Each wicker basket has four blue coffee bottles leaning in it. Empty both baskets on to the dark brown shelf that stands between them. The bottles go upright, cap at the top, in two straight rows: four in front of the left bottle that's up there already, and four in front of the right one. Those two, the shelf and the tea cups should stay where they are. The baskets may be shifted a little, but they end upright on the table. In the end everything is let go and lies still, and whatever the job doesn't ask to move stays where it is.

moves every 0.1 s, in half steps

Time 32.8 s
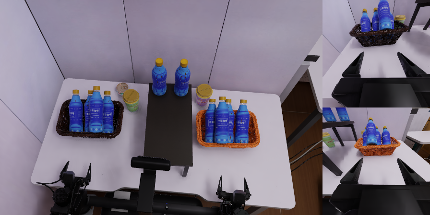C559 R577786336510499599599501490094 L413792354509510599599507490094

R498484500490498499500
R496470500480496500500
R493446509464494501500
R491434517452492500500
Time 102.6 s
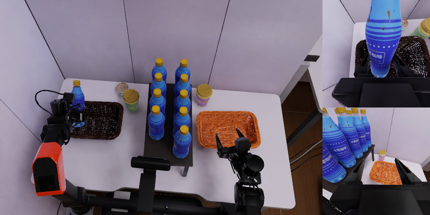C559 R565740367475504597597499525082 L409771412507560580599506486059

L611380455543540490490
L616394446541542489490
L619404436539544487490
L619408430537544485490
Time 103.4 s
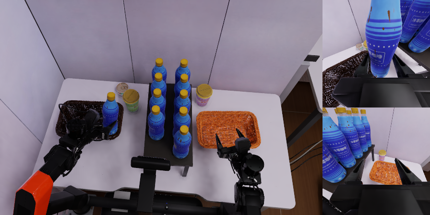C559 R565740367475504597597499525082 L451749388557529577580501440059

L598434400528542476490
L590440400524540474490
L569450414518534476490
L556454423516530479490
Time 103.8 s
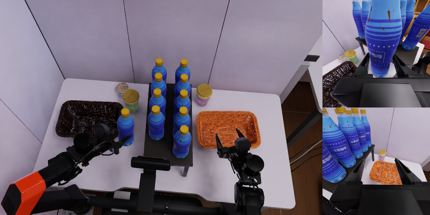C559 R565740367475504597597499525082 L470744370579512561561501421059

L538460445512520481490
L526460456511516483490
L510462477509508485490
L501464488507504487490
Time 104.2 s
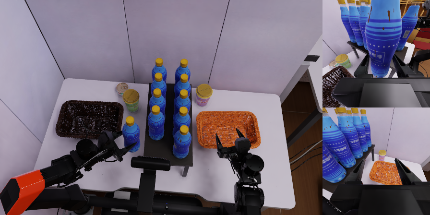C559 R565740367475504597597499525082 L475743363584508554554500416059

L498466496507500489490
L498466496507500489490
L498466496507502489490
L496466496505502490490
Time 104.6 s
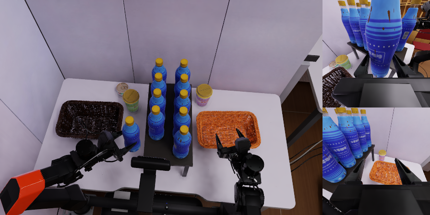C559 R565740367475504597597499525082 L475742363584506554554500416059

L496472496505500492490
L496480498503500494490
L498490500
hold
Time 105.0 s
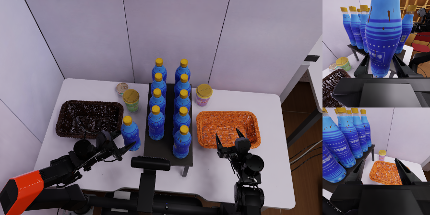C559 R565740367475504597597499525082 L475739363584502554554500416059

hold
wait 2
L518500495
L535502491
L567508480
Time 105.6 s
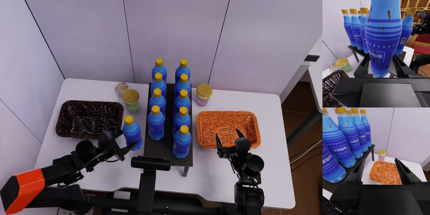C559 R565740367475504597597499525082 L478738362583500556556500417059

L586514475
L594520472500504504490
L590522474500506504490
L569532482498504504490
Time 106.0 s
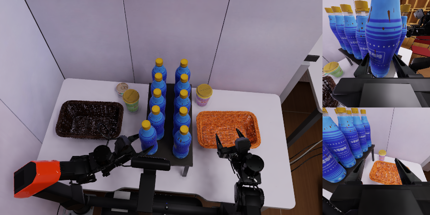C559 R565740367475504597597499525082 L493739358584500555555500416059

L549538490
L526538496
L514534499
L506522500
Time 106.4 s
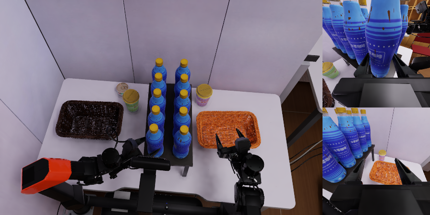C559 R565740367475504597597499525082 L498744358584501554554500416059

L504510500
L502506498
L500506498
L500506498
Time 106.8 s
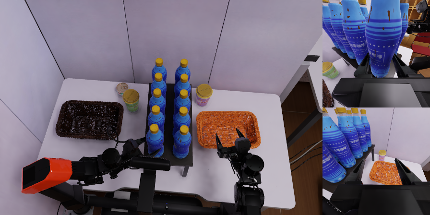C559 R565740367475504597597499525082 L498745358584501554554500416059

L502506498
hold
hold
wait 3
L500500500500500500515
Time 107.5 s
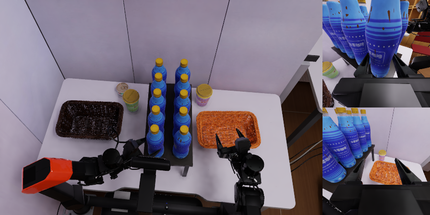C559 R565740367475504597597499525082 L498745358584501554554500416061

L500500500500500500515
L500500500500500500511
L502524500499500508500
L502522500499500508500
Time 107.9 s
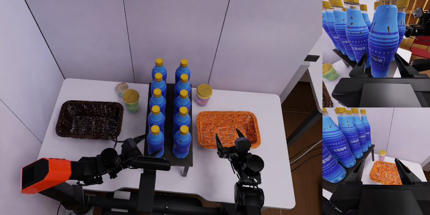C559 R565740367475504597597499525082 L498742357584498554554499416073

L502516500499500506500
L480518496502512500500
L459520489505526492500
L423512490505530492500
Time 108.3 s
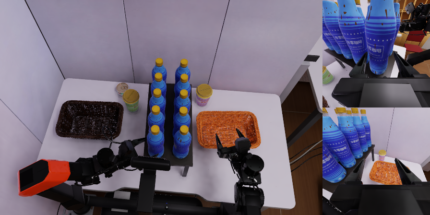C559 R565740367475504597597499525082 L494747354591497541541500409073

L403498488503532492500
L401476492502524498500
L409464497500516506500
L436458499500510506500
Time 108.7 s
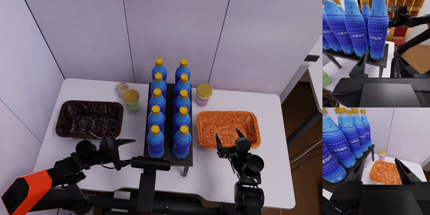C559 R565740367475504597597499525082 L478745351598500521521499402073

L452462504502502502500
L476480502
L490492503
L496496500
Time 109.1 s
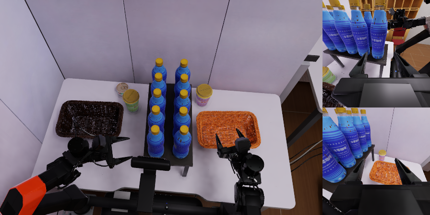C559 R565740367475504597597499525082 L474742351598500520520499402073

L498498500
hold
hold
hold
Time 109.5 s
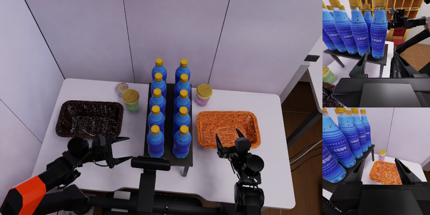C559 R565740367475504597597499525082 L474742351598500520520500402073

hold
hold
hold
hold
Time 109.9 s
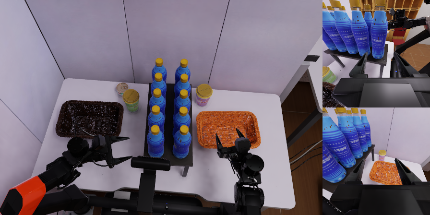C559 R565740367475504597597499525082 L474742351598500520520500402073

hold
hold
hold
hold
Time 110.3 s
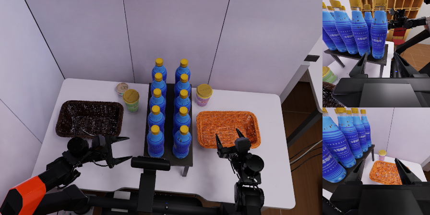C559 R565740367475504597597499525082 L474742351598500520520500402073

done
